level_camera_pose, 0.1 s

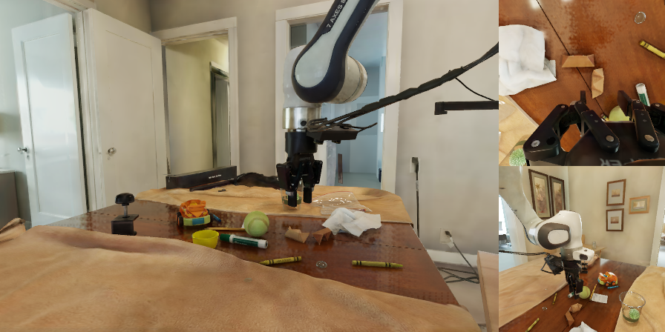R 119 155 651, -1 100 1, -76 0 -64, 52. Camera 250, 0 11 99, 100 2 0
R530539413499600501424500436052

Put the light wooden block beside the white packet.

R528540413499600500423499436052
